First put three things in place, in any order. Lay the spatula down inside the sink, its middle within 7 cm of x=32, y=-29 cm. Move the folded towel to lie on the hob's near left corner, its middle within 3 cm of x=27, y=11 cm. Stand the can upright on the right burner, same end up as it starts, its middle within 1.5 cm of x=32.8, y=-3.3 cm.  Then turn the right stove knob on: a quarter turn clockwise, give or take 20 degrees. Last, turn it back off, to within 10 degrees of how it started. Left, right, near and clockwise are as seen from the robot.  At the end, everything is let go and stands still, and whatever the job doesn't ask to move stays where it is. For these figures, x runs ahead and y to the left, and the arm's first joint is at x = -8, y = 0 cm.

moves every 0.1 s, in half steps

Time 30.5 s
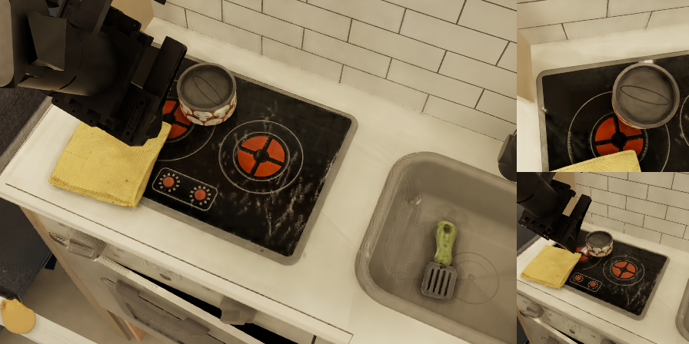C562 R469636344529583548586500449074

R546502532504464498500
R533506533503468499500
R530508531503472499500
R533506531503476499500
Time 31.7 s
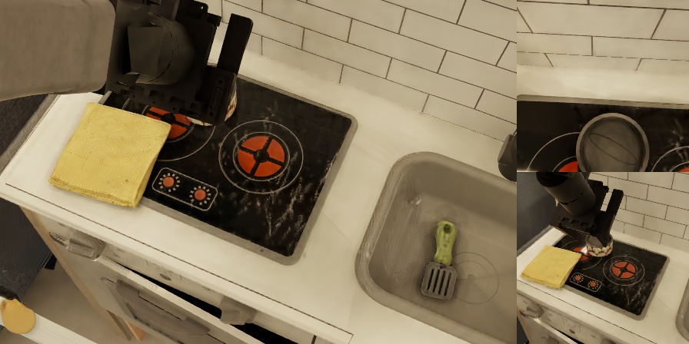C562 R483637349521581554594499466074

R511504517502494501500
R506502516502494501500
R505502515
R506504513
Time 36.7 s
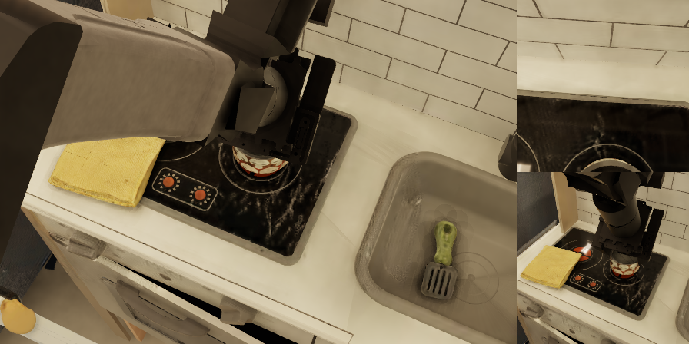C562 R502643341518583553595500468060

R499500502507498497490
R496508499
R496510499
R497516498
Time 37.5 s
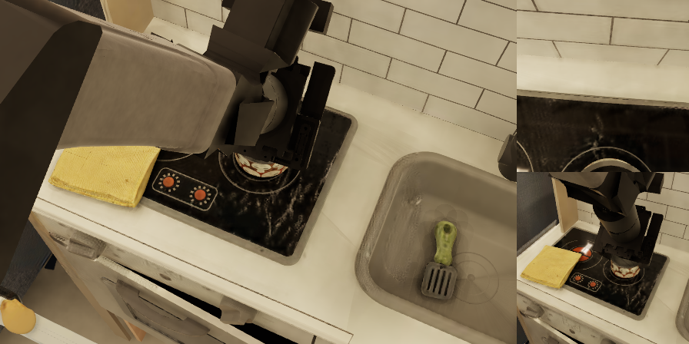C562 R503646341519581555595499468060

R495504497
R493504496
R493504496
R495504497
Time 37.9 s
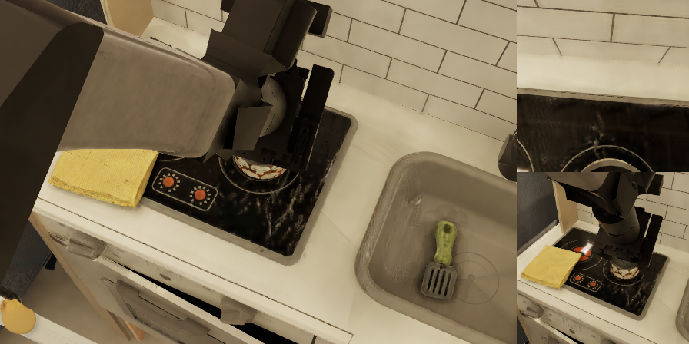C562 R503646341519581555595499469060

hold
hold
hold
R498498499500500500514
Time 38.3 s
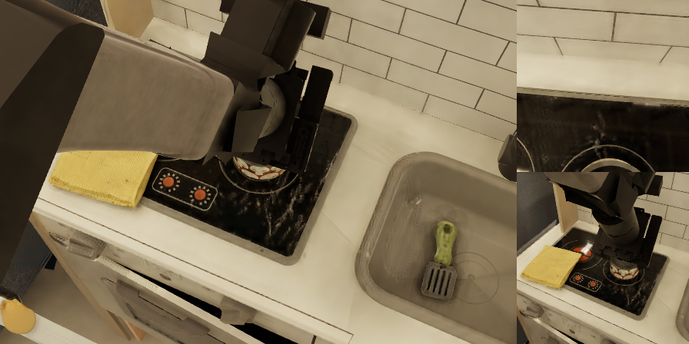C562 R502646341519581556595500469061

R498498499500500500514
R498498499499500502512
hold
hold
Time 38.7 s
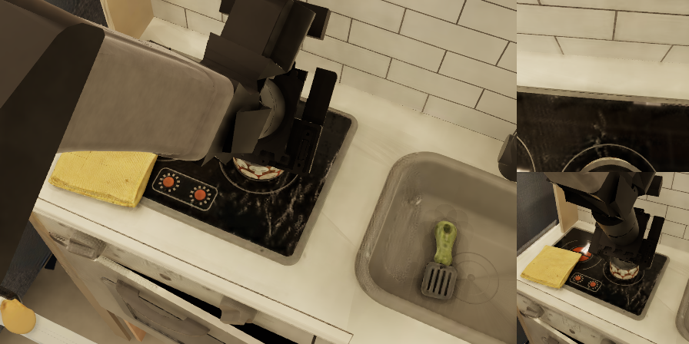C562 R502646340518581556595500469074

hold
R495480485
R490464472
R485446457500504500492
R483436449501506498492
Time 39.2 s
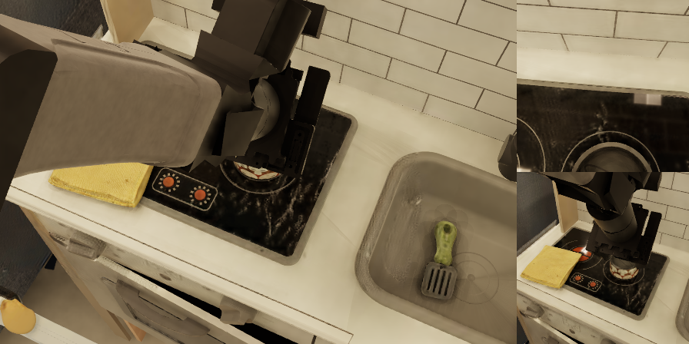C562 R501643338518581556595500469068

R485452450504522498483
R487476451506536499483
R486496448506548502483
R488502452507554500483
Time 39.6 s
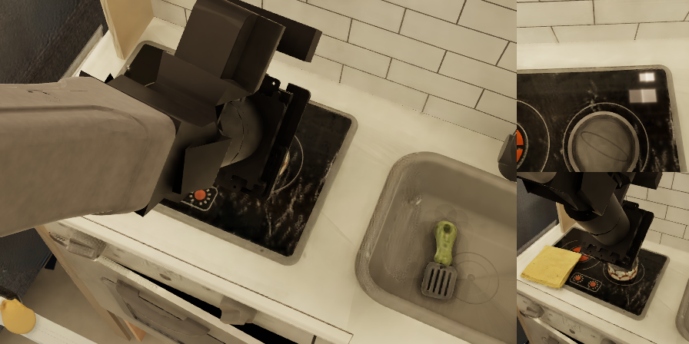C562 R497637328526580554589501455035

R490492460512556496483
R495484468517556492484
R498480470520558491492
R500484467518558490487
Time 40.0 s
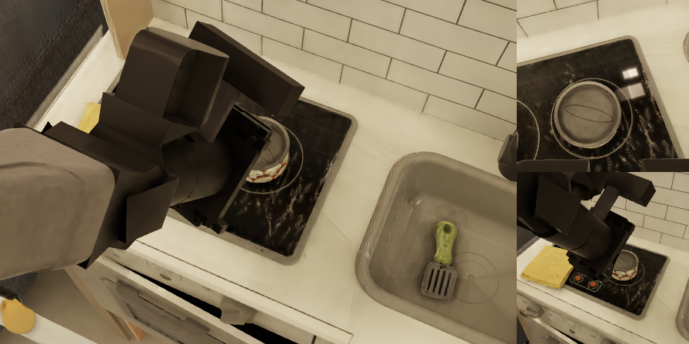C562 R494637321540577550576503435008

R498486466517560492494
R496486462517560492491
R496488459517560492500
R496490455516560494500
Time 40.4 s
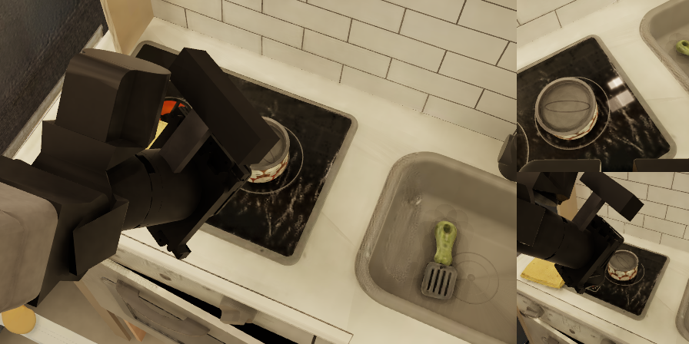C562 R491635316554572544558506419000

R495494449513560494500
R494496443510562495500
R492498440510562495500
R491500437510562495500
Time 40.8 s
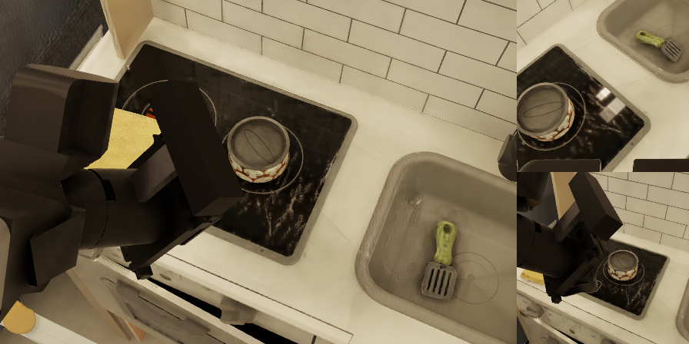C562 R488634311565568534536512408000

R491500432509560494500
R490500431509560494500
R491500432509560494500
R492500435510562492500
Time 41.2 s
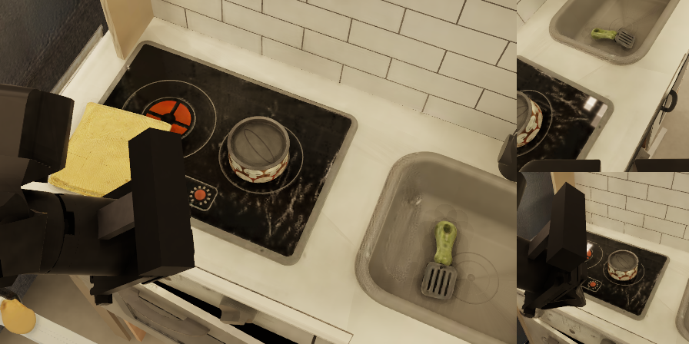C562 R485635304571567522515516402000

R497502446511560490500
R498504458513556492500
R505518482513540492500
R508524498513524492500
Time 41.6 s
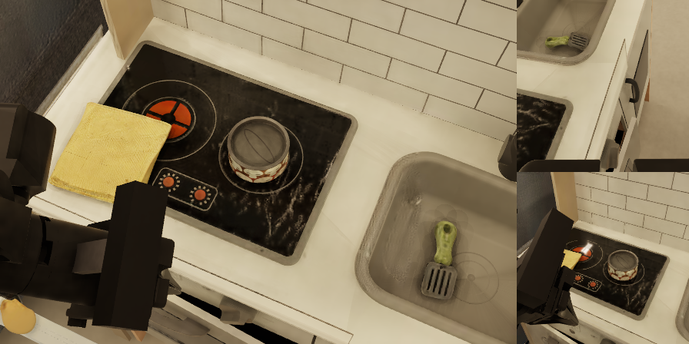C562 R482638297575566505491518402000

R508528513513512492500
R506520516512506493500
R506518516509504494500
R507516514507502493500
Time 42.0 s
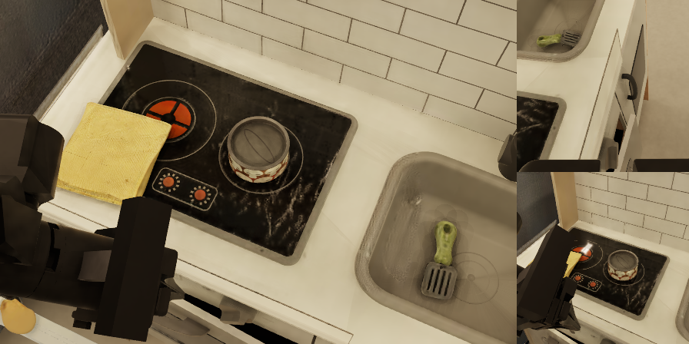C562 R483642297576565503486520403000

R507516512504502493500
R507516507503502492500
R507514507503500492500
R507514507503500492500
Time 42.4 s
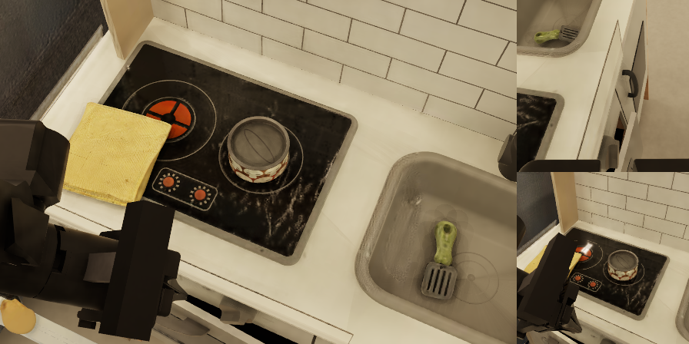C562 R483646298576565502486520403000

R507514507503500495500
R507508507502500494500
R506502506502500494500
R505500503
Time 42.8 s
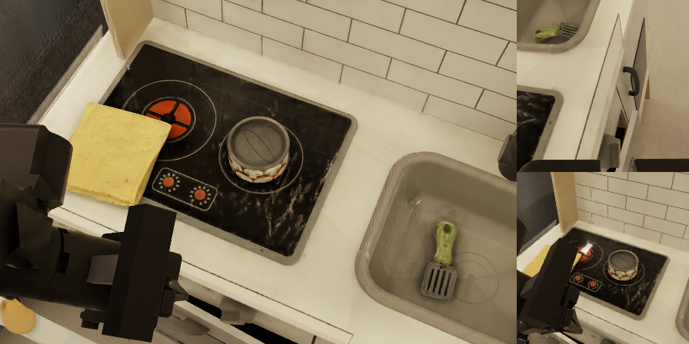C562 R483647298576565503486521403000

R506498502
R506498502
R506498502
R504498501
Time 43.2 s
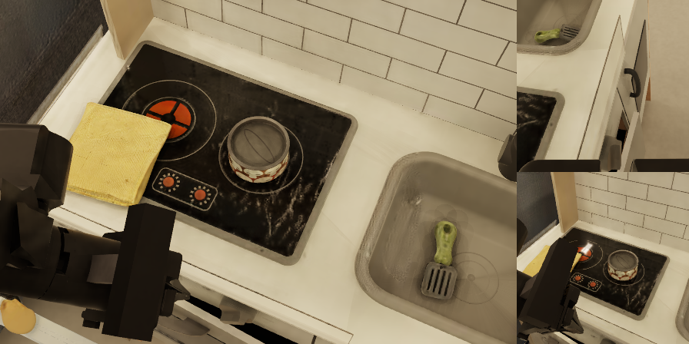C562 R483647299577564503486521403000

hold
hold
hold
hold
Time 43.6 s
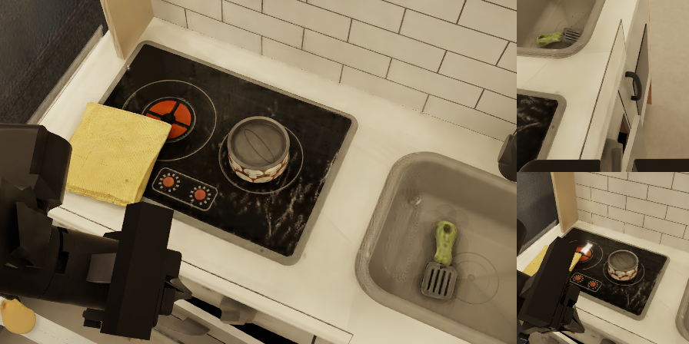C562 R484647299578563503487521403000

hold
R504510501502500501500
R509520501
R513526499503498499500
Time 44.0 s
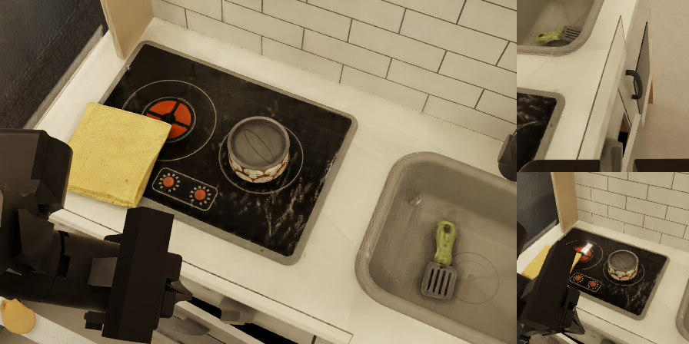C562 R484648299578563504487522403000

R516526501
R517524504
R518522509
R517522511504496501500
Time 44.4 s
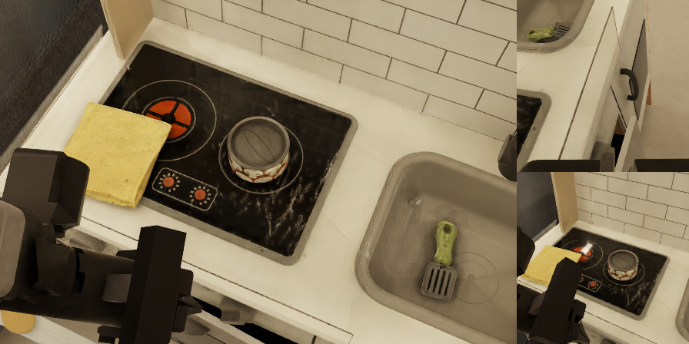C562 R486653297578562503487521403000

R516522508
R516520508504496501500
R516518508506496502500
R516516508506498502500
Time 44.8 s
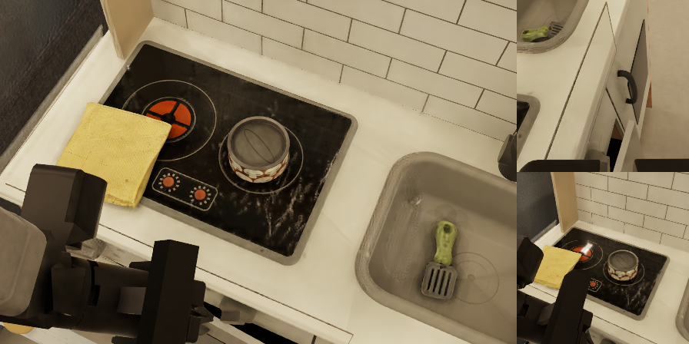C562 R489657296579561504488522403000

R513516509505498503500
R512516510504496505500
R511516509504496505500
R508512510504494505500
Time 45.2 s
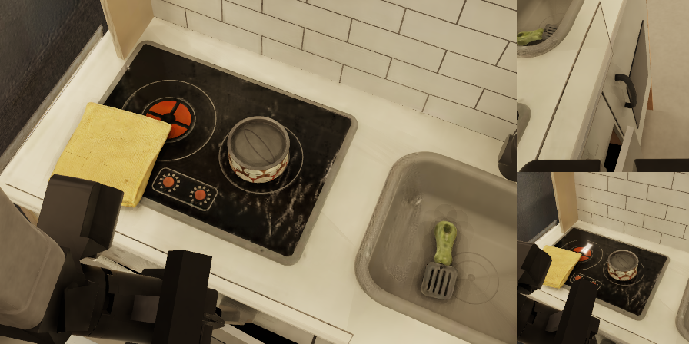C562 R491659295579561504487523403000

R503512509504494505500
R505512508502496504500
R505514503501496506500
R502512504501498506500
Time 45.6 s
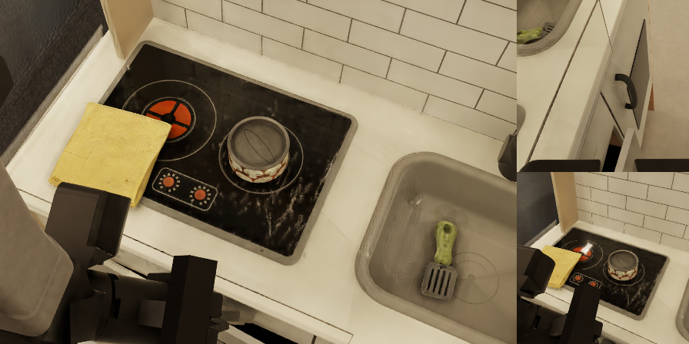C562 R492661295579561504488523403000

R501508506501498506500
R499504509501496506500
R497504508501496506500
R497504508501498506500
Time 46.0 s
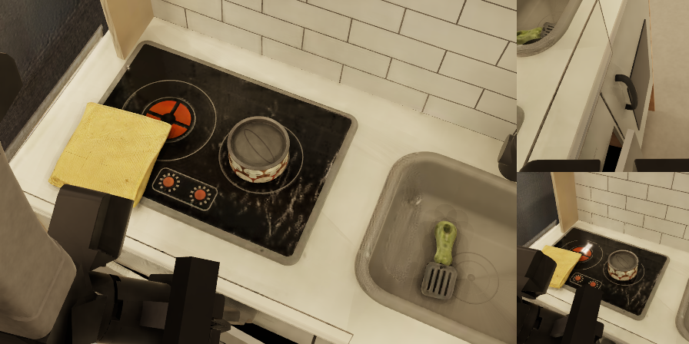C562 R493661295579561505488523403000

R498504506501498506500
R498504503
R499502504
R499500504
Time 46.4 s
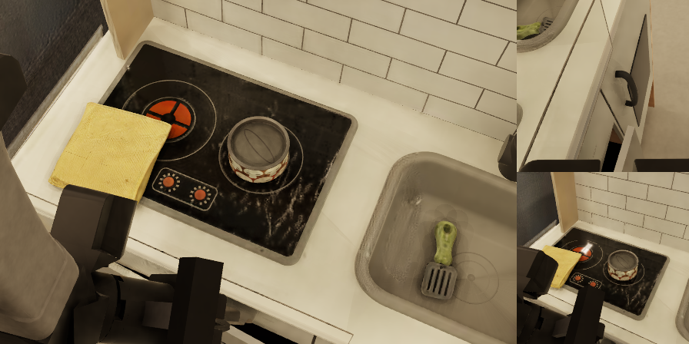C562 R492661295578562505488523403000

R499500504
R501498503
R501498503
R501498503
hold
R502498504
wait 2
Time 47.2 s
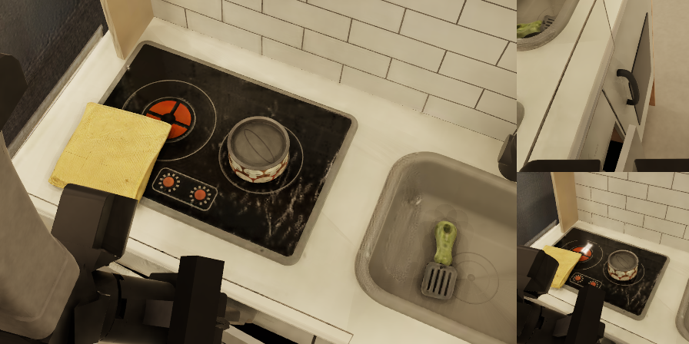C562 R492661296578563506489523403000

hold
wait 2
R500500500500500500517
R500500500500500500517
R500500500500500500512
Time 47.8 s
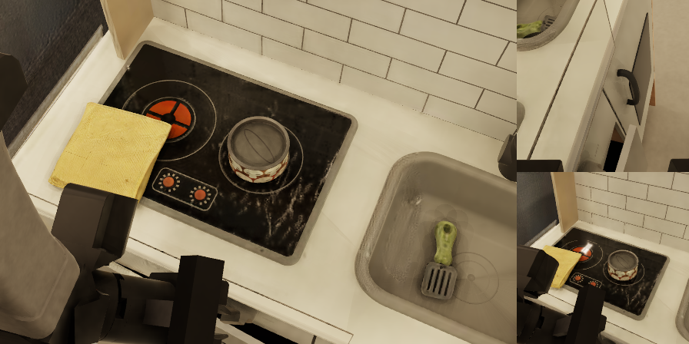C562 R492661296578563506489523403019

hold
hold
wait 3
R506498499
R508498498
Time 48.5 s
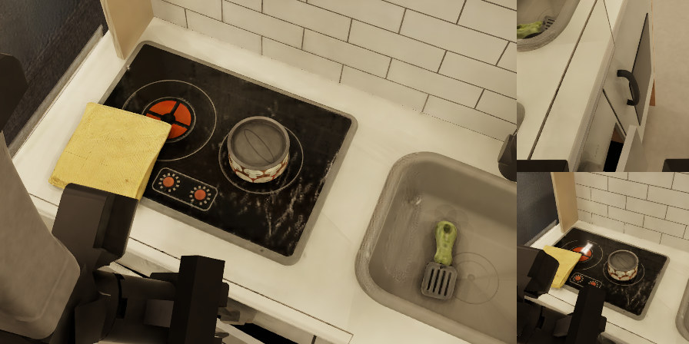C562 R493661295578562505488523403016

R511498498
R511498498
R512500496
R511500498
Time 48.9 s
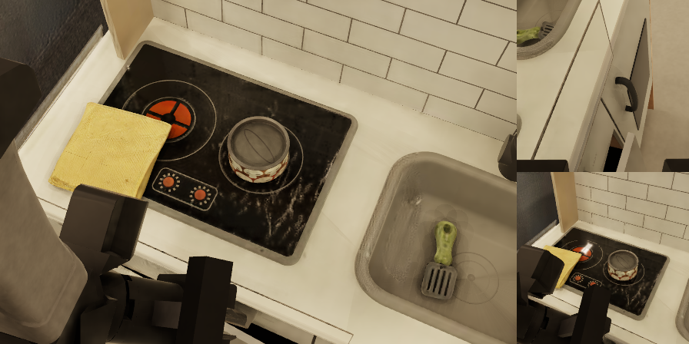C562 R494661295578562505488522403016

R507502500
R507504500
R507506500
R507506500
